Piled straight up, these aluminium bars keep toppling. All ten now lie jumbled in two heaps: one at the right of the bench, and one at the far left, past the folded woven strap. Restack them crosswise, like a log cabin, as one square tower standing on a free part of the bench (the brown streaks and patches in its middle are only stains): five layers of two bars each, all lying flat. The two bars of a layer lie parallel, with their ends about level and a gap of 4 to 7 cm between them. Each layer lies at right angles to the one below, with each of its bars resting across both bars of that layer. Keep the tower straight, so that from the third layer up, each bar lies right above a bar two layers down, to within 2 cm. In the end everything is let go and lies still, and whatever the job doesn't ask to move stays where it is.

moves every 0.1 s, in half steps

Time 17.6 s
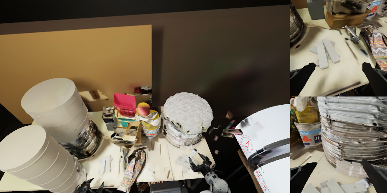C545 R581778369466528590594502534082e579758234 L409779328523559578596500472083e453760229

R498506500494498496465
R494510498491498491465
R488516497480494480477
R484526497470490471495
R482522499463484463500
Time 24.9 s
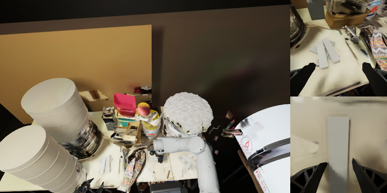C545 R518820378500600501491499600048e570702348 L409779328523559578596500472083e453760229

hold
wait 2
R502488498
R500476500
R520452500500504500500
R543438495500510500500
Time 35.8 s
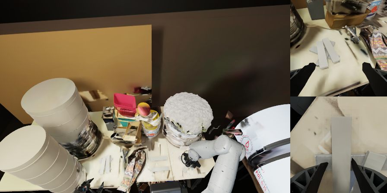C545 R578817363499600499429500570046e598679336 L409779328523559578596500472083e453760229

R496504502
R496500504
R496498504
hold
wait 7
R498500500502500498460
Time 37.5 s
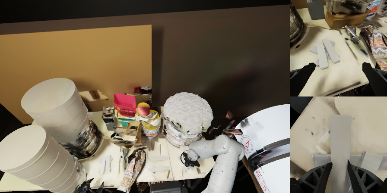C545 R577816364500600500429500570029e596678336 L409779328523559578596500472083e453760229

R478456500500496500490
R458444501500490500490
R413456503500476500490
R381472506500464502490
R363490501500454502490e439510529
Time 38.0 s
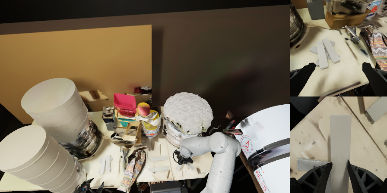C545 R562807366500600500419500559029e590672337 L409779328523559578596500472083e453760229

R366500499500448500490e437522531
R363504503498448502490
R363502505498446502490
R373504506500452500490
R381506504500456500490
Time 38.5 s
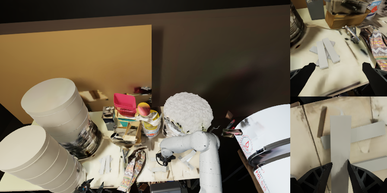C545 R526807366500600498401501512029e568677344 L409779328523559578596500472083e453760229

R397514506500464502490e443542515
R411522507502472502490e455548512
R438534501500482502490
R454542498498486500490
R480540500500494500490
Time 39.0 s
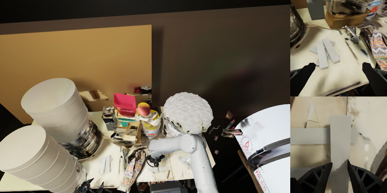C545 R509813367500600499400500492029e556687346 L409779328523559578596500472083e453760229

R494536500
R504526500
R502518500
R502508502
R502504502
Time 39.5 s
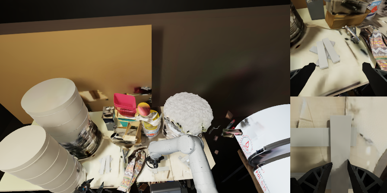C545 R508818367500600499400500492029e555691347 L409779328523559578596500472083e453760229

R502502500
R502502500
R502504500
R502504500
R504502500
R504502500
R502502500
R502502500
R504502500
R504502500
R502502500
R502502500
R504502500
R504502500
R502502500
R502502500
R504502500
R504502500
R502502500
R502502500
R504502500
R504502500
R502502500
R502502500500498500521
R504502500500498500521
R504502500500500500518
R504502500
hold
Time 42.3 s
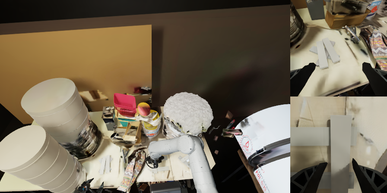C545 R508818367500600499400500491048e555690347 L409779328523559578596500472083e453760229

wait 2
R502488500
R502474500
R528454504500510500500
R552440508500518498500
R595454518504542496500
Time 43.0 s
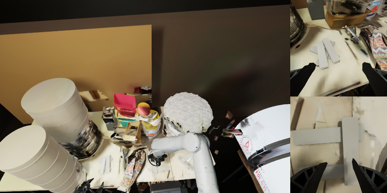C545 R516809368500600500400500503048e563684345 L409779328523559578596500472083e453760229

R625474520506562496500e611476489
R643492518506574496500e626496484
R635496515506580498500
R635500513506580498500
R639500517508580499500
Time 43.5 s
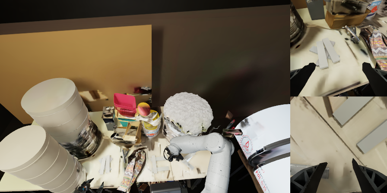C545 R550807374504600505425500566048e590681340 L409779328523559578596500472083e453760229

R625500516508566501500e600514456
R611498515506554502500e590518453
R586500509504536502500
R571498510504522500500
R547498510502510500500
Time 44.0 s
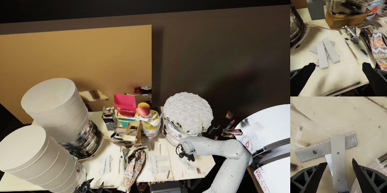C545 R574807376505600508453496588048e607683331 L409779328523559578596500472083e453760229

R531498509
R514500505
R508500503
hold
hold
R504510502
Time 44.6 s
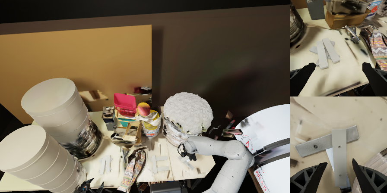C545 R576807377505600508454495589048e608684330 L409779328523559578596500472083e453760229

R504518502500498498500
R502534504502494498500
R502546506502492498500
R502544502
R500536504
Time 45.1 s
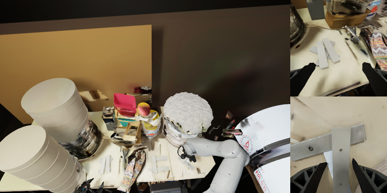C545 R577815378506599509451495587048e606688333 L409779328523559578596500472083e453760229

R498522504
R498514502
R498506504
R496502504
hold
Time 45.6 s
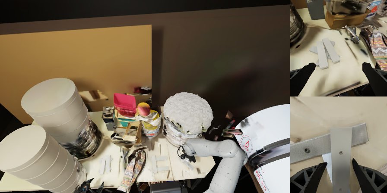C545 R577818378506599509451495587049e605690334 L409779328523559578596500472083e453760229

hold
hold
R496500502502500500460
R496498504500500500460
R496498502500500502464
R498500502500500500472
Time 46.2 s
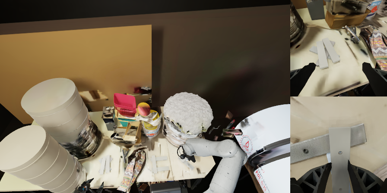C545 R577818379506599509451495587029e605689334 L409779328523559578596500472083e453760229

R498486500500500500472
R496470498500500500472
R465450489500484502490
R438442479498468500490
R400456470496440502490
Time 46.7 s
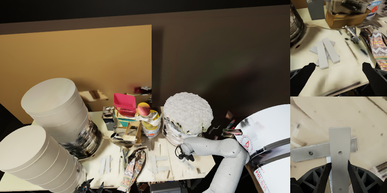C545 R568809376505599509437496577029e603684334 L409779328523559578596500472083e453760229

R378476466496420502490e456482523
R379490464498414502490e452496528
R384498465498416502490
R396508467498426502490
R402514472500432502490
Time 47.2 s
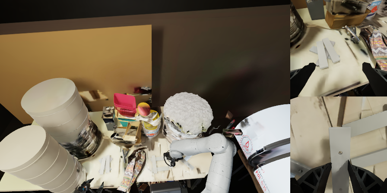C545 R540808368497600508401496516029e590682340 L409779328523559578596500472083e453760229

R424528476500448502490
R439538483500462502490e460536521
R469542491500478500490e481540516
R486540497500490500490
R498528500
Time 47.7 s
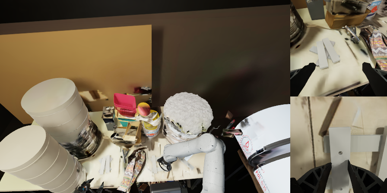C545 R530816365495600507400495491029e582689345 L409779328523559578596500472083e453760229

R500516500
R502508500
hold
hold
hold
R500502500500500500521
